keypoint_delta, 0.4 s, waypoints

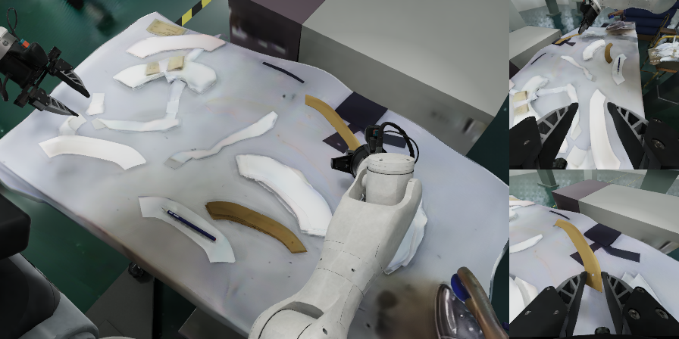R 227 888 589, 0 69 73, 100 0 0, 27. L -369 793 660, 70 68 -21, -30 0 -95, 50. Camera 945, 0 85 53, 100 0 0

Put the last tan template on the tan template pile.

R442484383448501471417501498 L500500500498500496501500504
